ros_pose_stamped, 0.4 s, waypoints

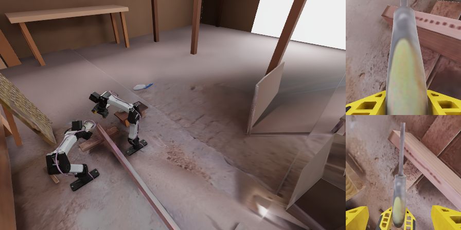R 258 -84 319, 48 21 -85, -69 -51 -51, 63. L 254 53 202, 61 -43 -67, -77 -51 -38, 33. Camera -929 185 1176, 57 -53 -63, -68 -73 0
right_pose: {position: {x: 0.2578, y: -0.0838, z: 0.3195}, orientation: {x: -0.853, y: 0.447, z: -0.169, w: 0.212}}
right_gripper: {position: 0.0633}
left_pose: {position: {x: 0.2540, y: 0.0529, z: 0.2022}, orientation: {x: 0.767, y: -0.496, z: 0.407, w: 0.015}}
left_gripper: {position: 0.0334}

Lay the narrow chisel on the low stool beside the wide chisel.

right_pose: {position: {x: 0.2693, y: -0.0639, z: 0.3287}, orientation: {x: -0.829, y: 0.474, z: -0.194, w: 0.225}}
right_gripper: {position: 0.0645}
left_pose: {position: {x: 0.2689, y: 0.0186, z: 0.2482}, orientation: {x: 0.698, y: -0.523, z: 0.489, w: 0.027}}
left_gripper: {position: 0.0000}
